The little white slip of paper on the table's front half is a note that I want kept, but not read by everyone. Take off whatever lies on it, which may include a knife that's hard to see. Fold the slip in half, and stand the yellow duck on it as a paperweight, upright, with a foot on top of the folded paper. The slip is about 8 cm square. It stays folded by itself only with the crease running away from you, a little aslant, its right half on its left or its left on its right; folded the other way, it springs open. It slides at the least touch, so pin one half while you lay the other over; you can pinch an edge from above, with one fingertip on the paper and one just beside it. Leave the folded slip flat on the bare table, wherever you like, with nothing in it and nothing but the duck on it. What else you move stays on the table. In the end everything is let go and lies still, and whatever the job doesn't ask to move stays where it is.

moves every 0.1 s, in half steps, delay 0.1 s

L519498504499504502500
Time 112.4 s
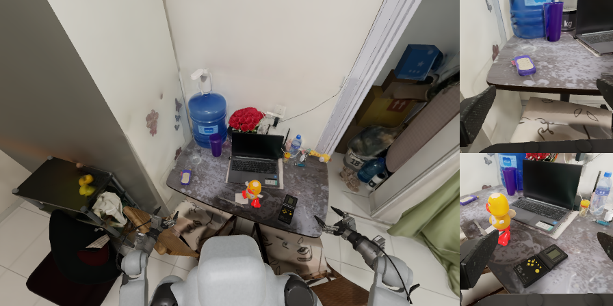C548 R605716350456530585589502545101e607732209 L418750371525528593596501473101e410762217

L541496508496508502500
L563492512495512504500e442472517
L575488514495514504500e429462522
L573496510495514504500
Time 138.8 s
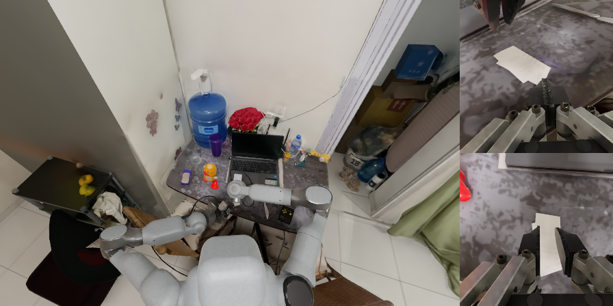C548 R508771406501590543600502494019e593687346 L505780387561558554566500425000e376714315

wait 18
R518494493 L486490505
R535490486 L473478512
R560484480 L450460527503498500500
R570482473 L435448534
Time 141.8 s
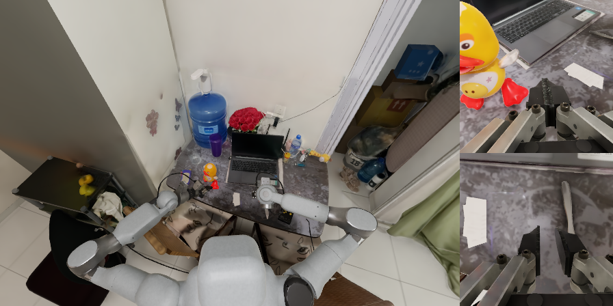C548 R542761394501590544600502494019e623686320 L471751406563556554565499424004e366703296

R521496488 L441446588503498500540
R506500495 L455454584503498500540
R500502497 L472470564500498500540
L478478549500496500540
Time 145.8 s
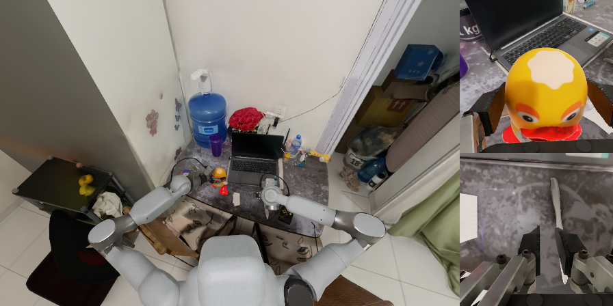C548 R546760392501590543600502495019e626685315 L488744421561556556567501426077e376701316

L586496449
L577496458e523490530
L553500472e518484523
L534502481
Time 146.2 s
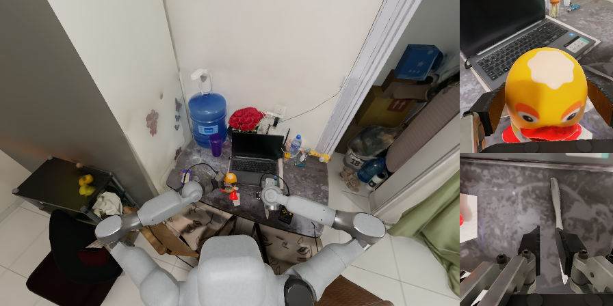C548 R546760392501590543600502495019e626685315 L502744413562555556567500426077e379701321

L514502495
L508498499
L503496502
L502496501
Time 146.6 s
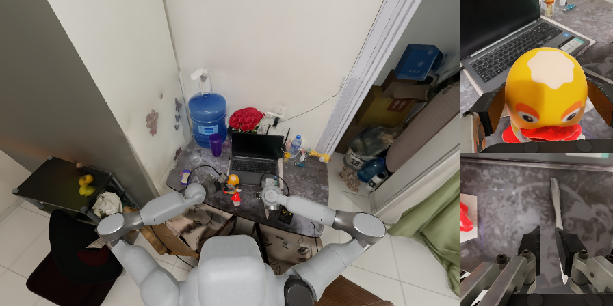C548 R546760392501590543600502495019e626685315 L506745410562556555566500425077e381700322

L502496501
L502496501
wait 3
L502510501
L502522501
L498530499
L497526500
L499514502
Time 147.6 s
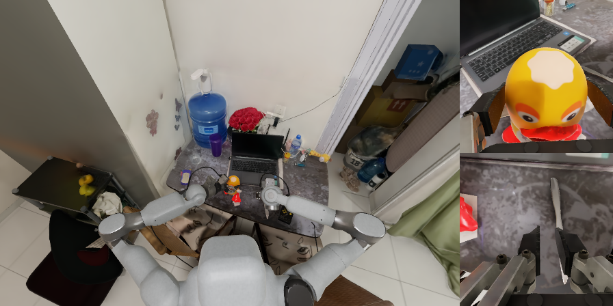C548 R546760392501590543600502495020e626685315 L507748410563555556566501425077e381701323

L499506502e502490501
L499504502500500500524e500488500
L496504502499500502524
L497504500499500502521
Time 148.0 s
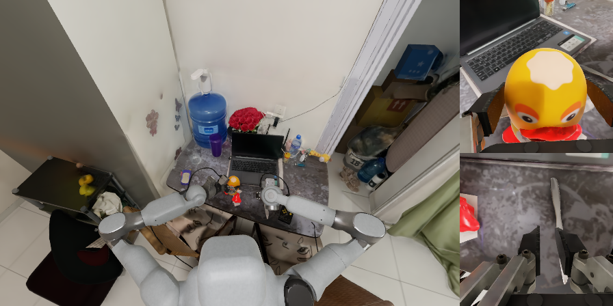C548 R546760392501590543600502495020e626685315 L507749410563555556566500425078e381700323

L497504500500500500507
hold
L497504500
L497504500
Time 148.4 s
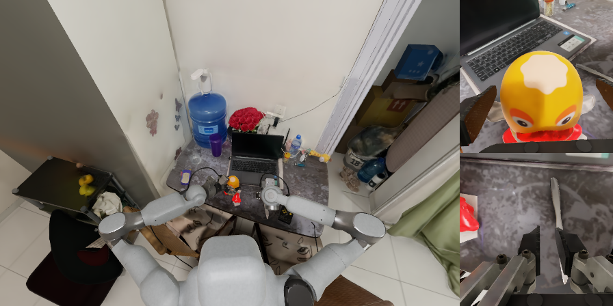C548 R546760392501590543600502495020e626685315 L507749410563554556566500425100e381700323

hold
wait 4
L490488493
L482474484
L473450472
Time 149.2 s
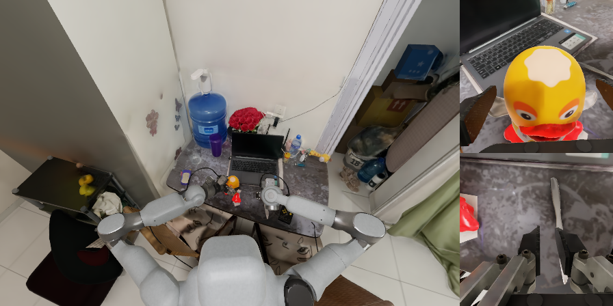C548 R546760392501590543600502495020e626685315 L505749410562555556566500425100e380700321

L470434463
L466430462
L467434460
L474446471e479468462
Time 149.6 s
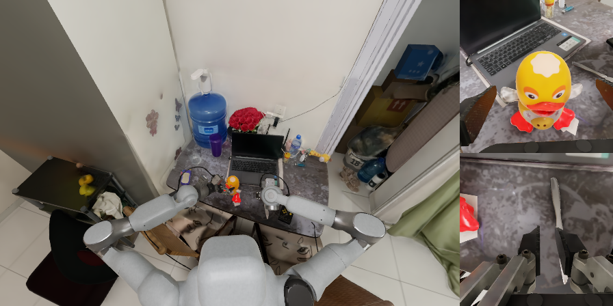C548 R546760392501590543600502495020e626685315 L498738403562555555567500425100e374696313

L484458478e488468473
L494480488
L500494493
L504500495
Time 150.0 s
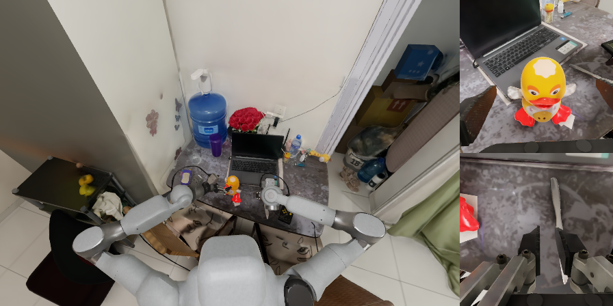C548 R546760392501590543600502495020e626685315 L494732400563554556567500425100e371692307

L504498495
L502498497
L502498497
L502498497
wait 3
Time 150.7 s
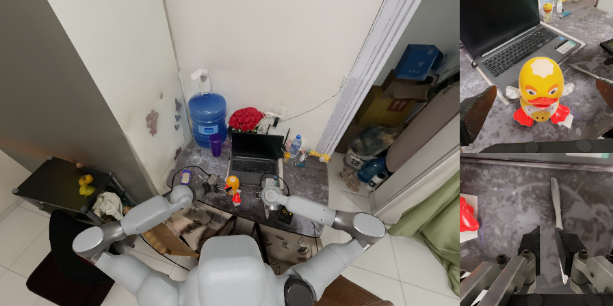C548 R546760392501590543600502495020e626685315 L495732400563555556566500425100e371692307

hold
hold
hold
hold
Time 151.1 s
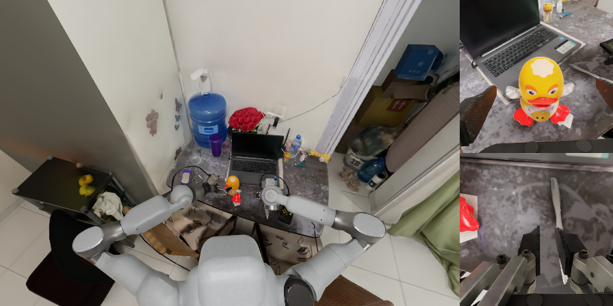C548 R546760392501590543600502495020e626685315 L495732400563555556566500425100e371692307

hold
hold
hold
hold
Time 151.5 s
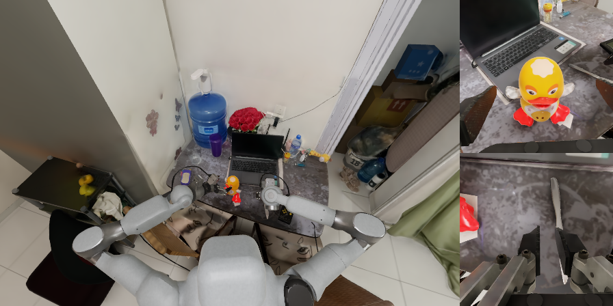C548 R546760392501590543600502495020e626685315 L495732400563555556566500425100e371692307

hold
hold
hold
hold
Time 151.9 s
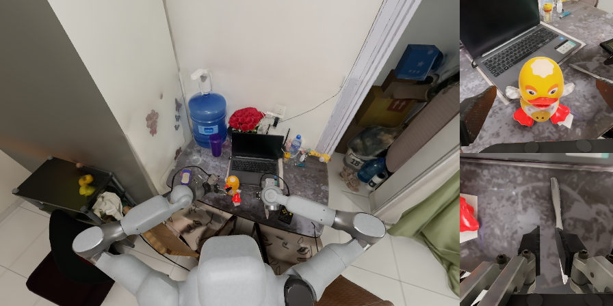C548 R546760392501590543600502495020e626685315 L495732400563555556566500425100e371692307

done
